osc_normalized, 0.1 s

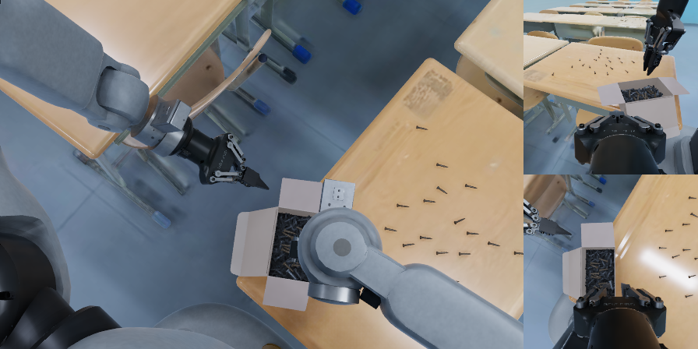R 284 56 88, 12 8 -99, 52 -85 0, 20. L 323 199 68, 27 -77 -57, -94 -34 1, 0. Camera 107 20 1029, 23 20 -95, 65 -76 0

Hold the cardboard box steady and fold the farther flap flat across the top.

[0.013, -0.004, 0.007, 0.000, -0.006, -0.002, 0.60, 0.007, -0.011, 0.013, 0.001, -0.006, -0.005, 1.00]
